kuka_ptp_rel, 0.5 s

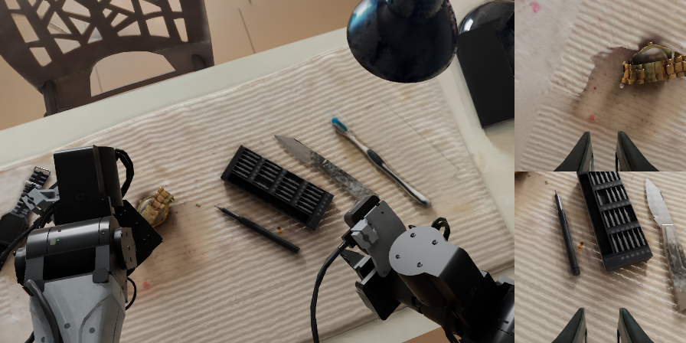R joints 32 55 27 -19 4 7, 243 -93 108, 62 30 -73, 41 -91 -3, 23. L joints -10 94 75 -57 -6 -33, 344 190 131, 25 7 -97, 40 -91 4, 18. Camera 159 71 824, 30 -11 -95, -35 -94 0

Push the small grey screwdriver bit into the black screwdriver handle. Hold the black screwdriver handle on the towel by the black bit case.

END
